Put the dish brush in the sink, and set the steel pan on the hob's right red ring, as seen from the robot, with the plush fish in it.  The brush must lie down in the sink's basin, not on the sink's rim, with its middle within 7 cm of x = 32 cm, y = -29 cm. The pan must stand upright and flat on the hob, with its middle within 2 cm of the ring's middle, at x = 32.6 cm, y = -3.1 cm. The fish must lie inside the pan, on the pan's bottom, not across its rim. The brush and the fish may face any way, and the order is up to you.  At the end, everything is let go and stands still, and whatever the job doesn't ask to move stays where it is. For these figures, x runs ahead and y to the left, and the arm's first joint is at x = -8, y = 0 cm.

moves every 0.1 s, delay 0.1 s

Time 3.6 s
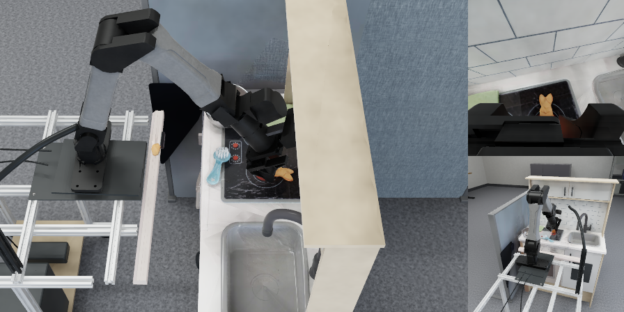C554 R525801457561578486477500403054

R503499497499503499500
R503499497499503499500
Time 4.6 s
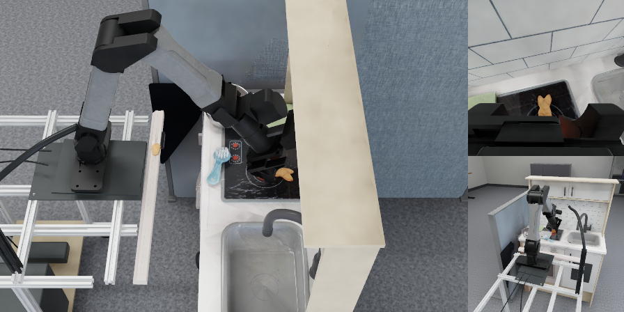C554 R525802456561578484475500403054

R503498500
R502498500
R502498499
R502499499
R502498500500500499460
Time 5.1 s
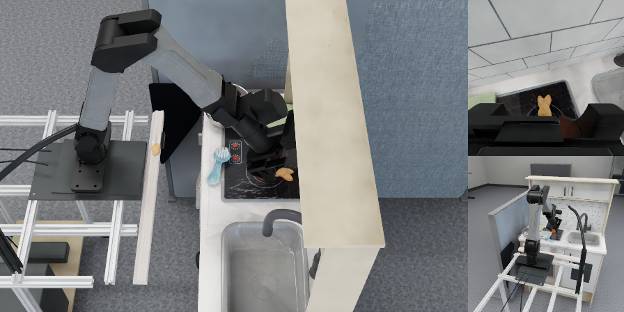C554 R525802456561578484474500403054

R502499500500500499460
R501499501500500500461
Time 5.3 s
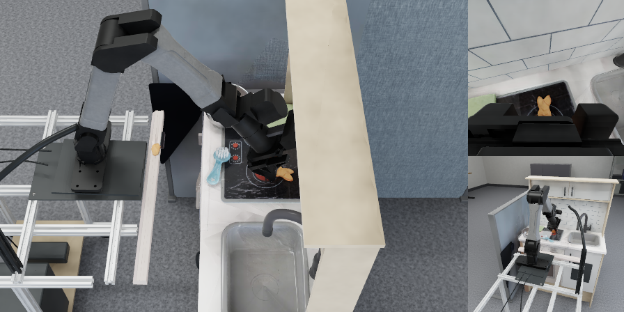C554 R526802456561577483474500403029

R500499501500499500482
R501499501501499500482
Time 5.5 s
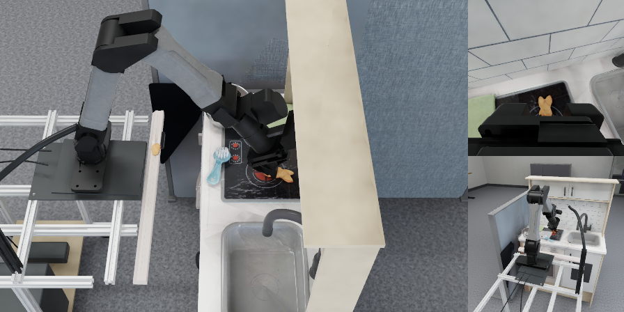C554 R526802455561577483474499404018

R500499501501499500482
R500499502
R502489503
R505478503
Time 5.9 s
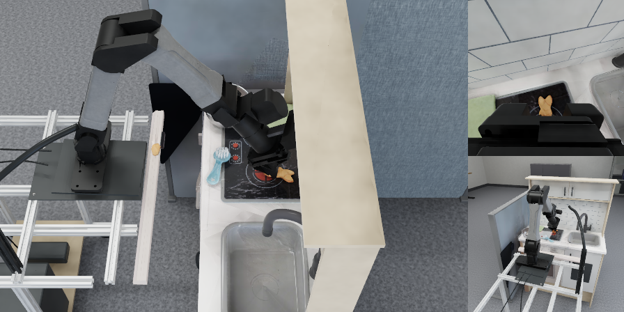C554 R526801455561577483474499404018

R501470509
R497464514501500498490
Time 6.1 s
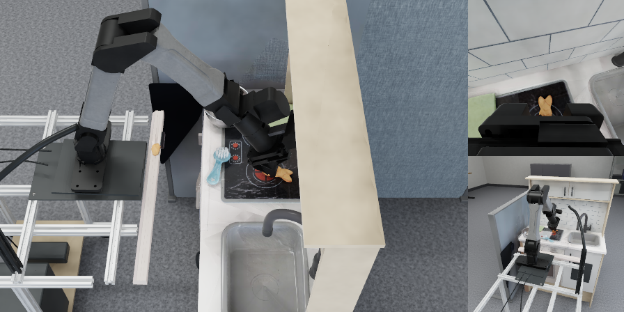C554 R525800455558579483474498404018

R481462530501500499490
R473461543501500499490
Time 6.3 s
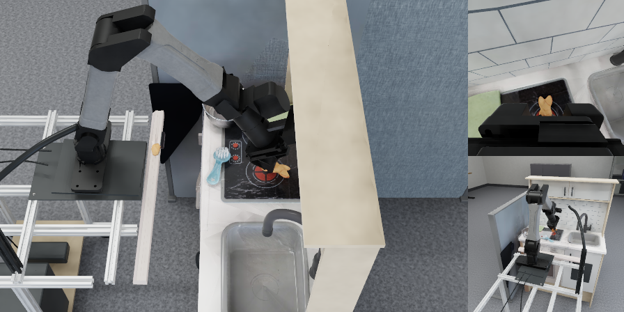C554 R523797458556581484474498403018

R467463552502501499490
R461470552502503502490
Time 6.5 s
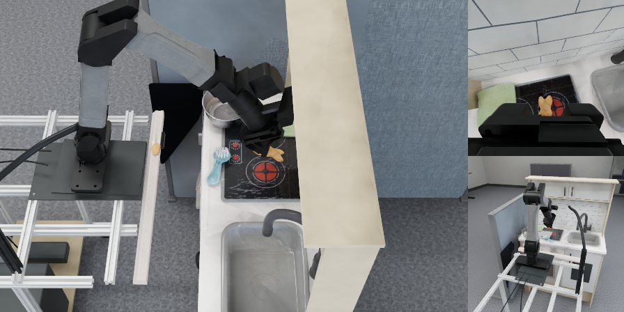C554 R519790466556582485477498403018

R459479549502504504490
R461482548502505503490
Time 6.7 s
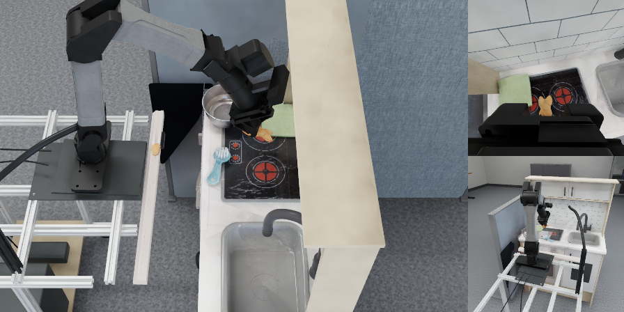C554 R512786476553584487479498402018

R467482547502506501490
R471480546503506500490
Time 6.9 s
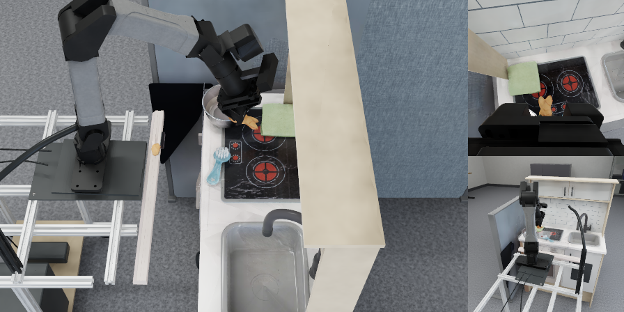C554 R504785484547587487479496402018

R479484540504507499490
R484488534504507498490
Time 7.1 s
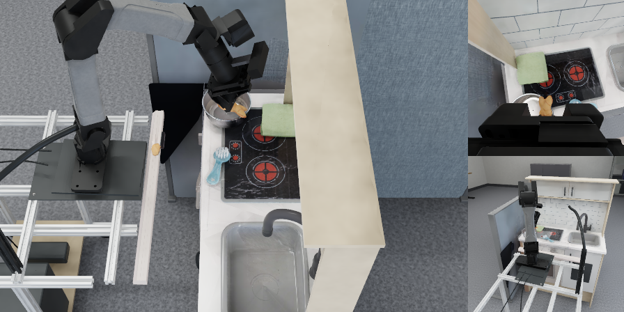C554 R498784492544589487479496402018

R490492522503506498490
R494495514502505498490
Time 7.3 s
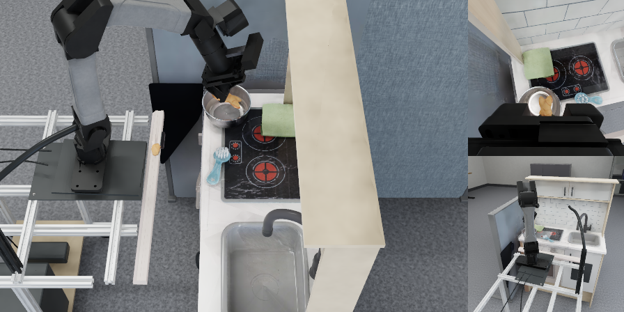C554 R495783498544589487478497403018

R498496506501504498490
R499496503501503498490
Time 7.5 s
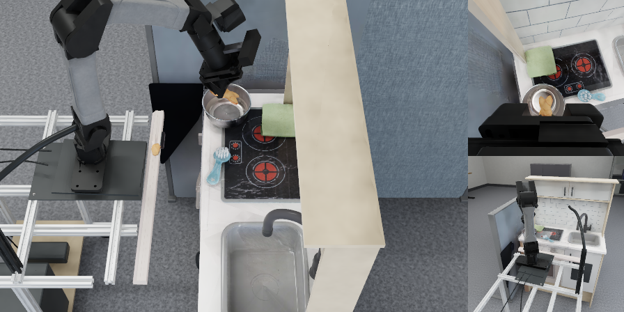C554 R494783500544589487476498403018

R500497501
R499497500
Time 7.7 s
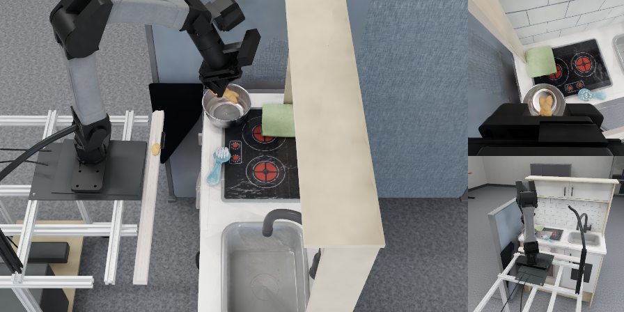C554 R494783500544589487474499403018

R499497500
R499497500
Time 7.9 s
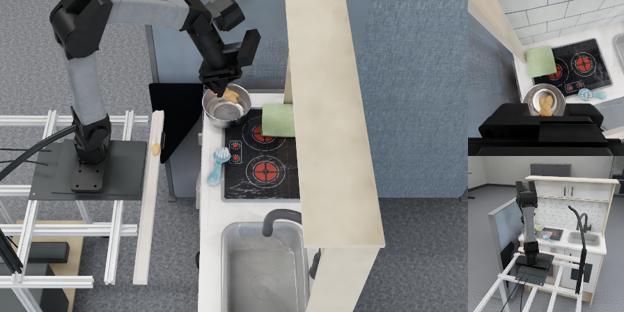C554 R494783500544589487474499403018

R499497500
R499497500
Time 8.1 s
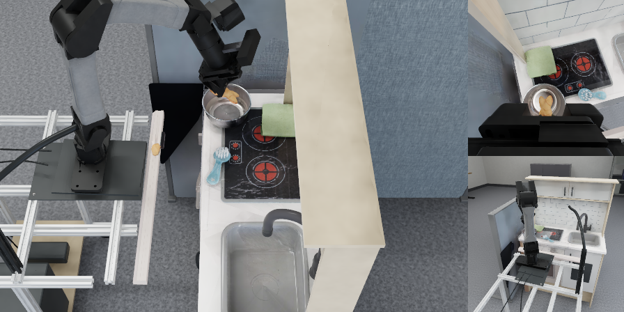C554 R494783500544589487474499404018

R499497500
R499497499
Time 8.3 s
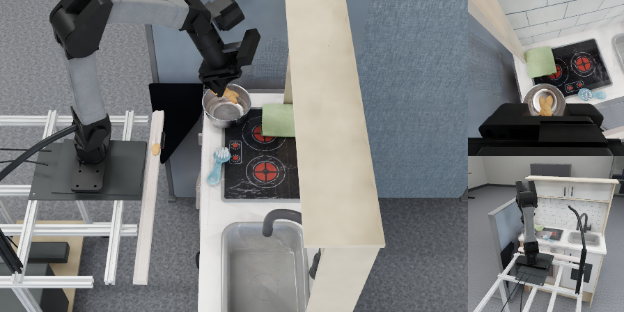C554 R494783500544589486473499404018

R499498499
hold
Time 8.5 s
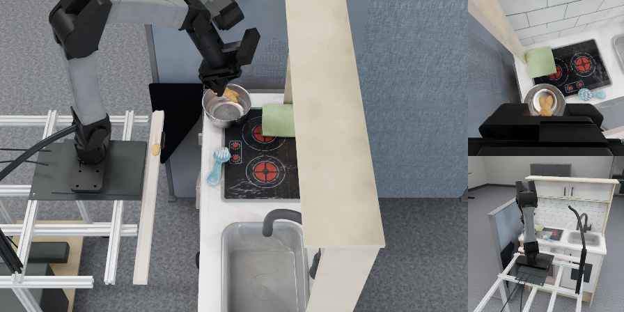C554 R494782500545588487473499404018

hold
hold
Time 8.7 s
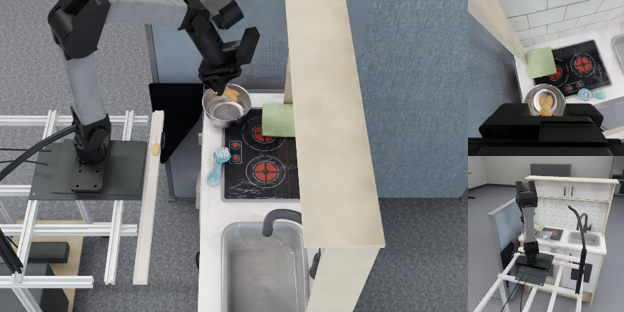C554 R494782500545588487473499404018

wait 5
R502519500
R504536501
R503546499
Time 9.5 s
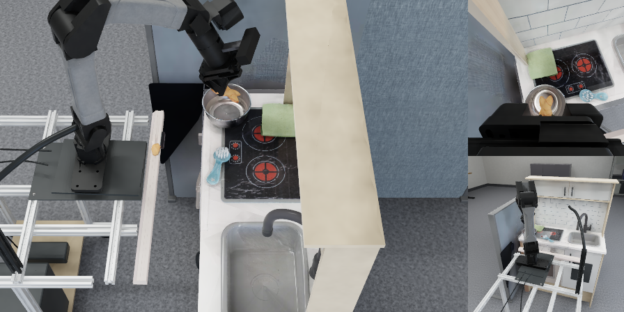C554 R495783501547587488473502404017

R500551496497500505490
R498541495496499505490
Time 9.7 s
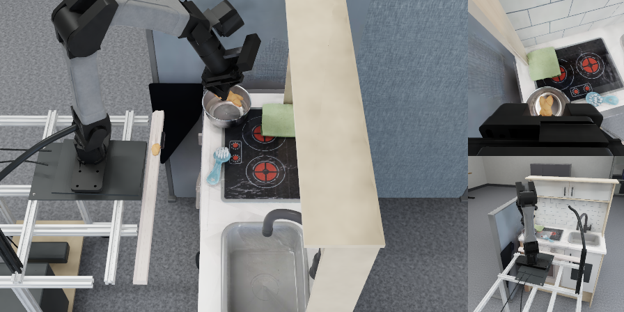C554 R496789502548587489473502404017

R498529496497499504490
R499518496498499503490
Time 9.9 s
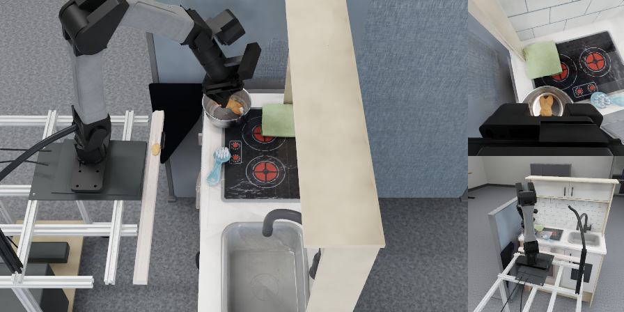C554 R496795502547587488473501404017

R499513497498499503490
R498512497498499503490
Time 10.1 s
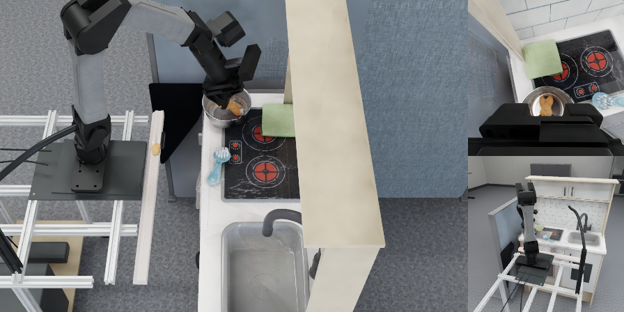C554 R496796502547587488473501404017

R498512497498499503490
R498512497498499503490
R498512497498499503490
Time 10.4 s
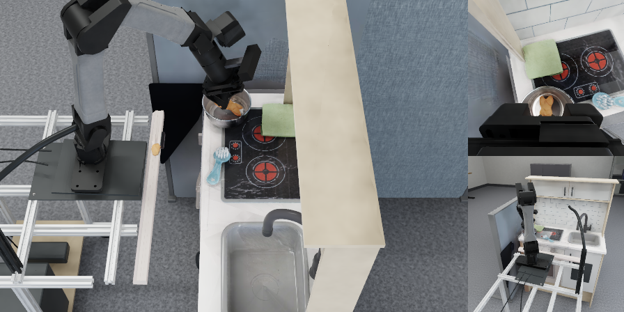C554 R496796502547587488473501404017

R498510496498499503490
R499505497
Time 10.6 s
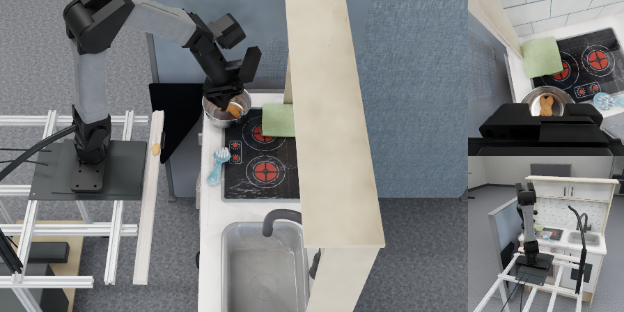C554 R496798501546588487474499403017

R501502499
hold
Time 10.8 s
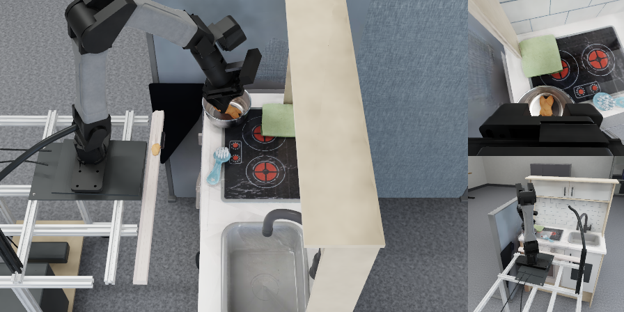C554 R496798501545588487474498403017

hold
hold
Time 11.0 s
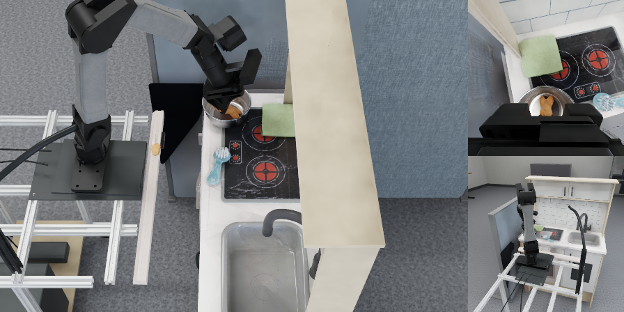C554 R496799501545588487475498403017

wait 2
R500499501501500500524
R500499501501500500524
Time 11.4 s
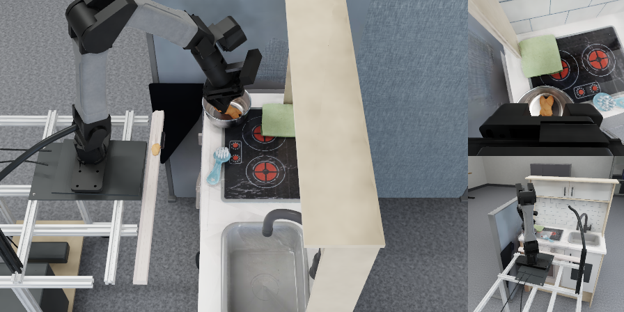C554 R496799501545588486474498403018

R500499501501500500521
hold
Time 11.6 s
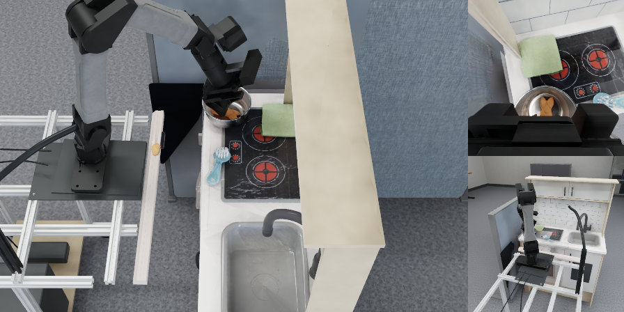C554 R496799501545588487474498403041

hold
hold
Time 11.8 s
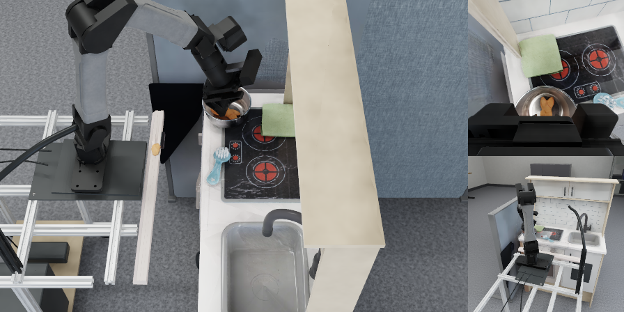C554 R496799501545589487474498403039

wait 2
R504485503
R508471506
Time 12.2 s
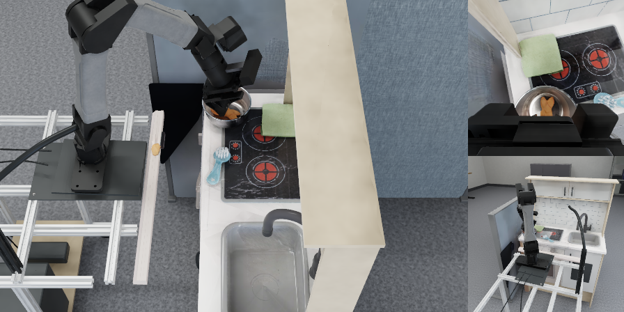C554 R495799501544589487475498403039

R507455505
R507444506504501495500
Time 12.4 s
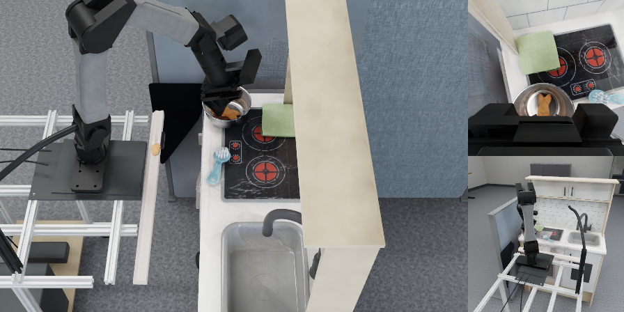C554 R494796500540590485475495403039

R500451494507502494500
R498461486510504494500
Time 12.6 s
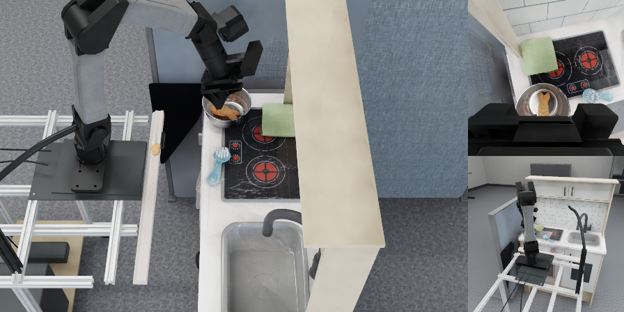C554 R494789500541590485474496403039

R493479472513506496500
R484497463514505499500
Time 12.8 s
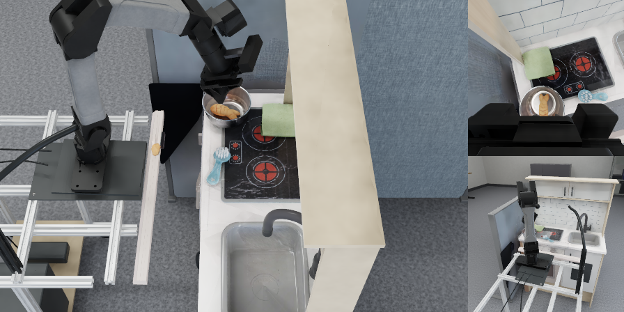C554 R495783497545589489470504405039

R484508472513503501500
R488508486511500500500
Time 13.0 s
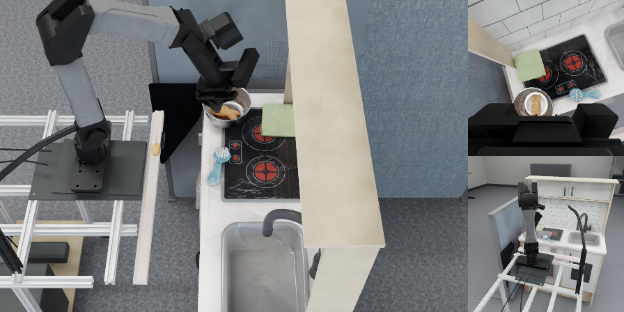C554 R493783489545589492464510407039

R493503499508497500500
R494499504505496500500
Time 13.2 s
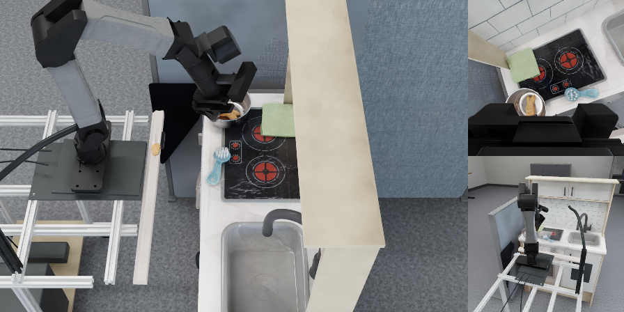C554 R491785486544590496463514408039

R498496504502497499500
R498496502
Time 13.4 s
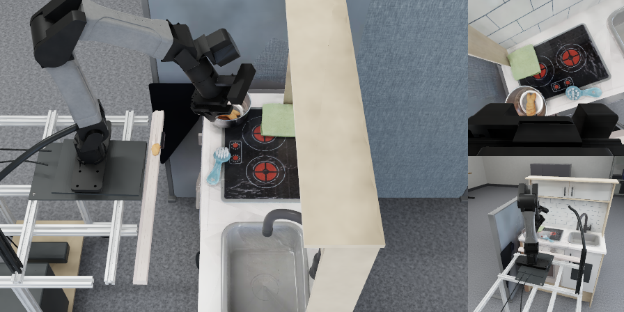C554 R491786487543590499465516408039

R499496501
R499496501
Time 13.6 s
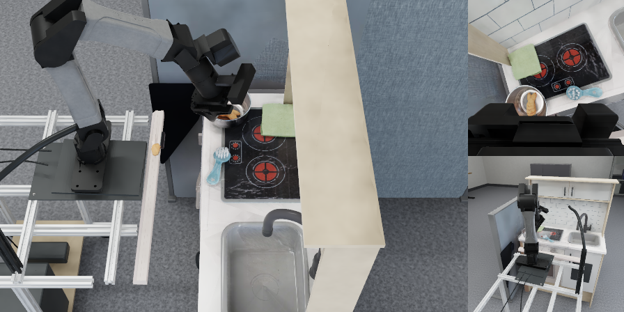C554 R491786487543590500465517408039

R499497501
hold
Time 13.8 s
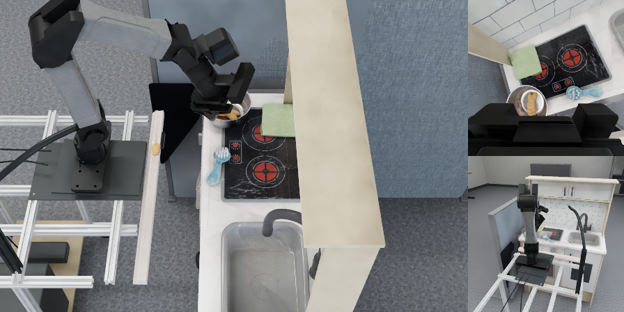C554 R491785487544590500466517408039

hold
hold
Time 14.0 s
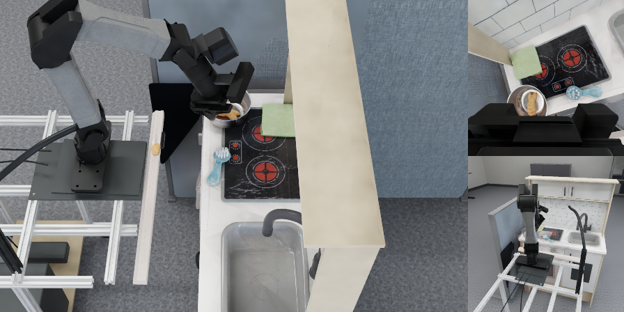C554 R490785487544590500466517408039

hold
R502512501
R504525503
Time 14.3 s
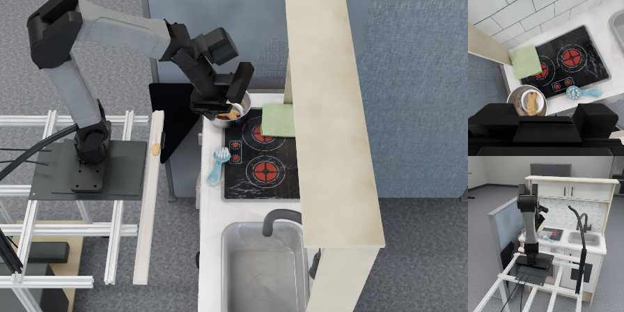C554 R491785487545589501466518408039

R503532502
R500536500499501504500
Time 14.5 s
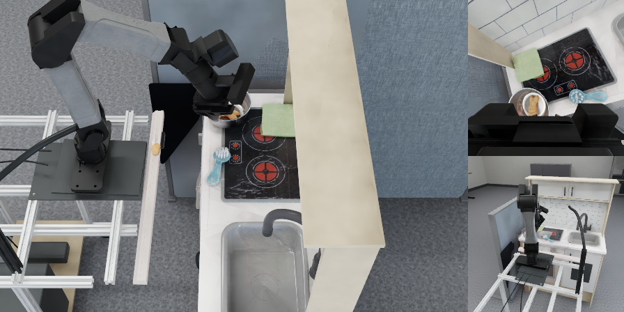C554 R493788488548588501467520408039

R498528500499501504500
R498519499499501504500
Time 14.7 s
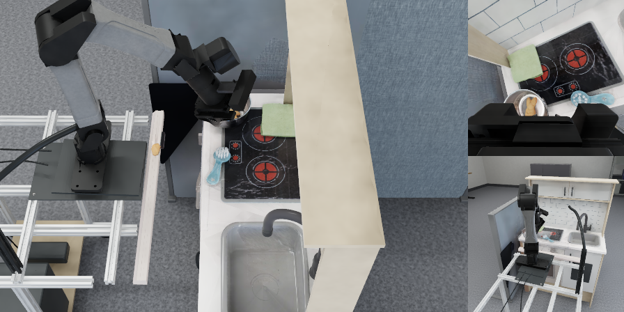C554 R493793488548588501466519408039

R498512499499501503500
R499509500
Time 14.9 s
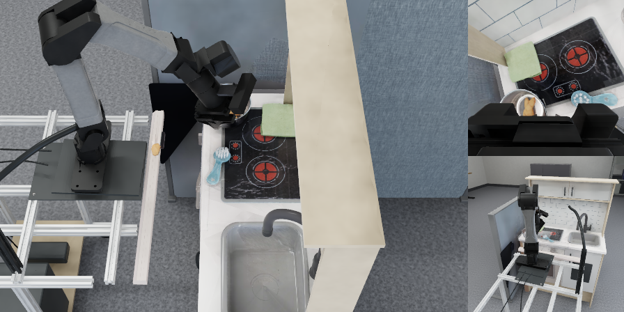C554 R493795488547588501466519408039

R498508499499501503500
R498508499499501503500
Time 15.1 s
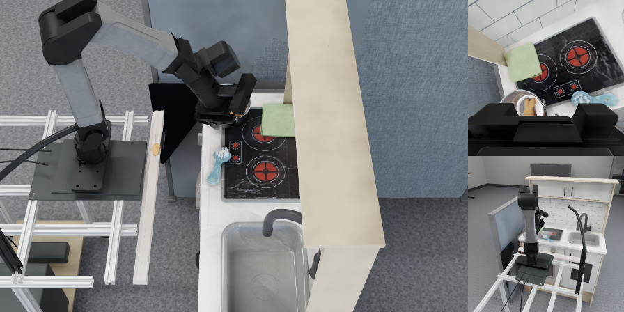C554 R493795488547588501466519408039

R498508499499501503500
R498508499499501503500
R498505500
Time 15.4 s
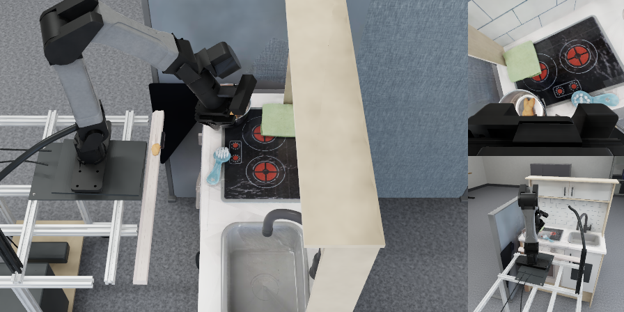C554 R493796488546589501466518408039

R499502500
hold
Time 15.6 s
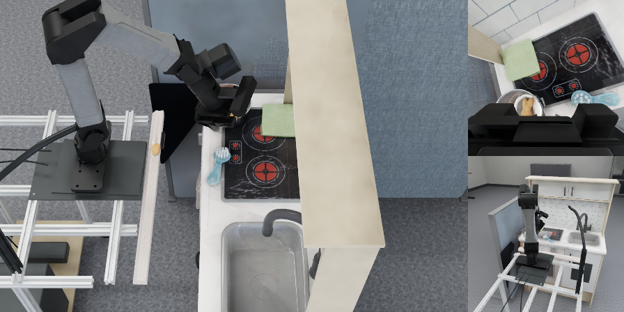C554 R493796488545589501466518408039

hold
R500500501500500500461
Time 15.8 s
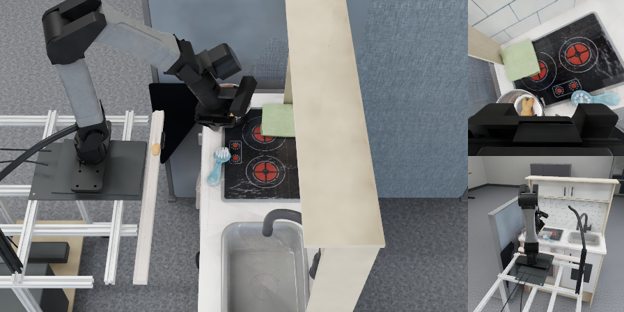C554 R493797488545589501466518408039

R500500501500500500461
R500500501500500500476
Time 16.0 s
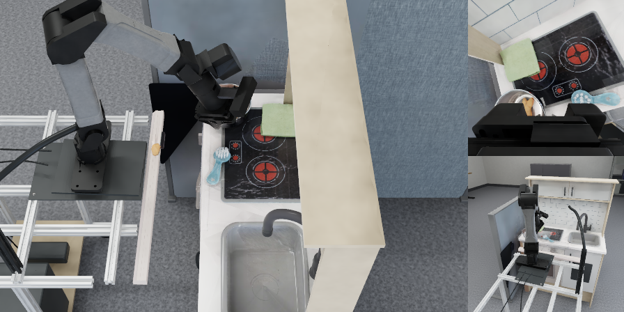C554 R493797488545589501465518408014

hold
hold
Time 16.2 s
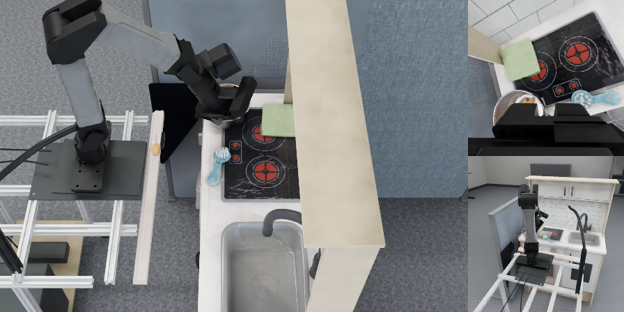C554 R493797488545589501465518408004

hold
R510490500500501500496
R519480499500502500497
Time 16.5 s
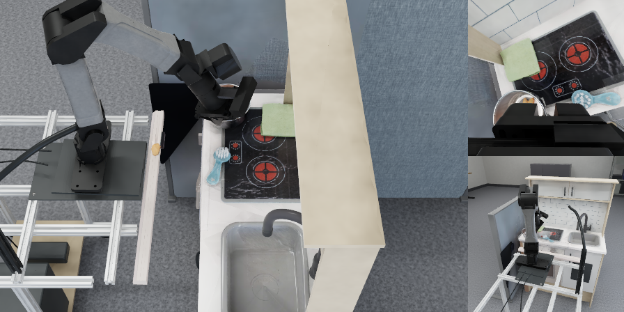C554 R493797488545589500465518408004

R525477488500510499497
R529476478501519496497
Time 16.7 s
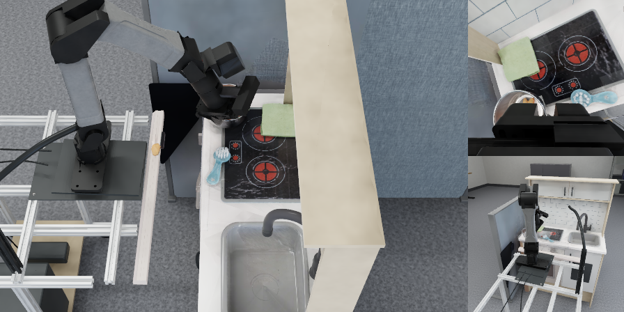C554 R493795488541591499464516408004

R527481464501529495497
R523487454500535496496
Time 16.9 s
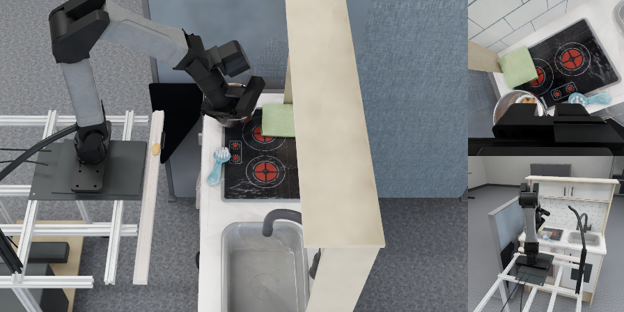C554 R496793484542591496456516412004

R521490451500538496496
R521490451499539496496
